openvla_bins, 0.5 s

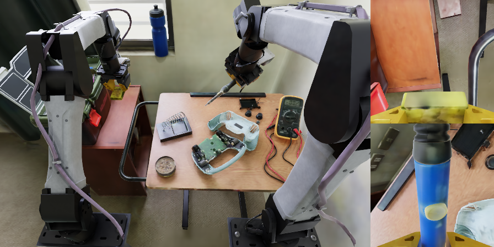R 165 -139 620, 4 25 97, 61 76 -23, 15. L -253 -135 750, 1 65 76, 99 8 -9, 35. Camera 559, -2 -64 -77

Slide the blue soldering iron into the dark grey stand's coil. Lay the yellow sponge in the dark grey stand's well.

136 135 112 158 136 132 0 170 141 123 107 113 111 64
